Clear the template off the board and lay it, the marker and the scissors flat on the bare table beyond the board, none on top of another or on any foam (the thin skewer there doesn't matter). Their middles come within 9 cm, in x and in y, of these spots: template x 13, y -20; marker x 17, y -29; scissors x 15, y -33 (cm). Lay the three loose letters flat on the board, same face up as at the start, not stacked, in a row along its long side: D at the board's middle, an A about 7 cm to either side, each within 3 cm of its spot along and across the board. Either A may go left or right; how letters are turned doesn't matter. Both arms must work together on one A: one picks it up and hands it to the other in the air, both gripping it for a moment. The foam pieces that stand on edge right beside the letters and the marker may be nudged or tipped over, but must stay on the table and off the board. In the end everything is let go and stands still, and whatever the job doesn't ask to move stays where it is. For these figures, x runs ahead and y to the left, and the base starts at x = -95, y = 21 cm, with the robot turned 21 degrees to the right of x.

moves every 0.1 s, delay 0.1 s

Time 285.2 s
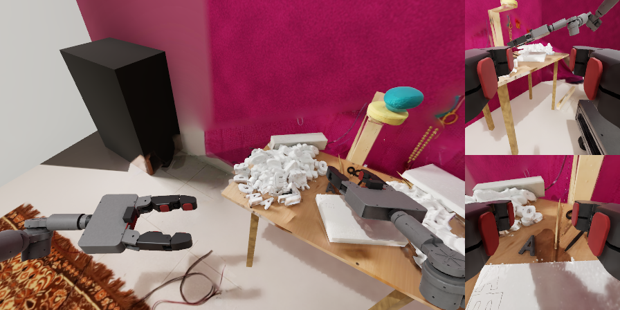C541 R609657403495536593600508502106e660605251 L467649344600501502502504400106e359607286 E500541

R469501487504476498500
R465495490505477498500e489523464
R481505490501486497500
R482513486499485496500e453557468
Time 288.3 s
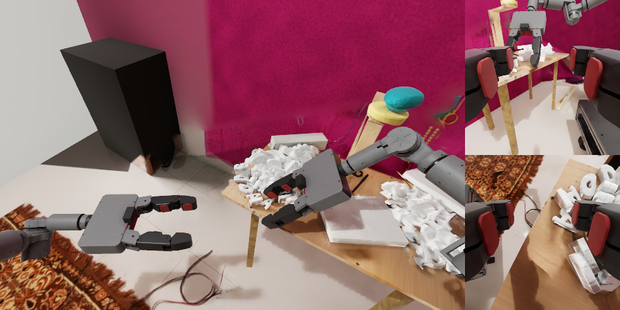C541 R533671372437577511516499599106e631594299 L467649344600501502502504400106e359607286 E500541

R500509500
R500503499
R500502496499505500500
R498502493499510500500
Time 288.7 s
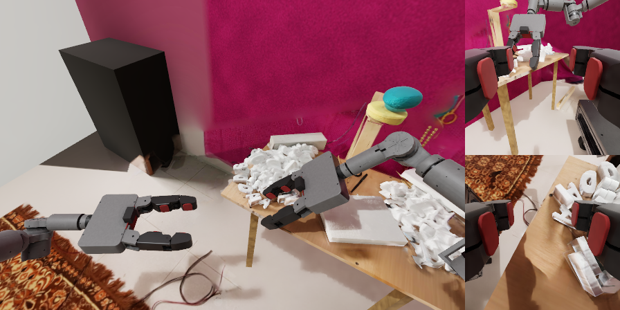C541 R532672372436576513518498598106e633596296 L467649344600501502502504400106e359607286 E500541

R498503490499516500500
R498503490499519499500
R497503494499520499500e513512481
R497503499500520500500e506511486
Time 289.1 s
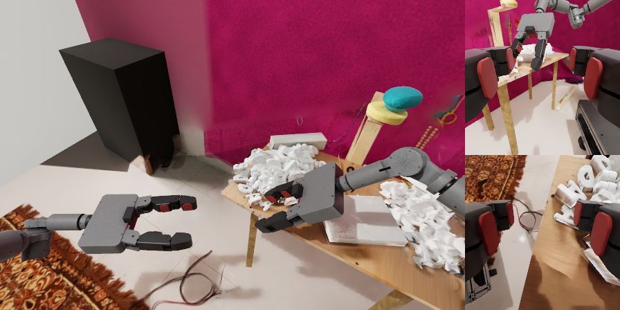C541 R529671369441576528541499591106e639600290 L467649344600501502502504400106e359607286 E500541

R497502500500520500500
R498502500499520500500
R498502501500520500500
R498502501500520499500
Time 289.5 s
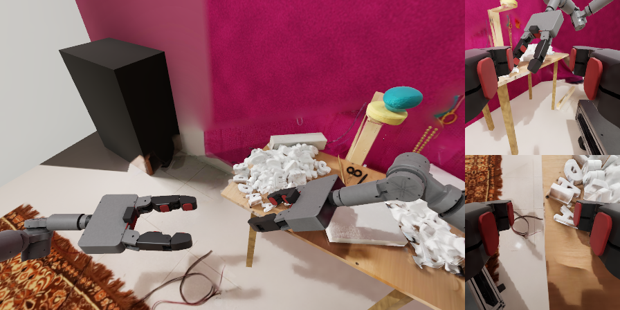C541 R527671369452575545568499573106e637604288 L467649344600501502502504400106e359607286 E500541

R499502502500520499500
R500502503500520500500
R501502503499520500500
R501501502499520500500
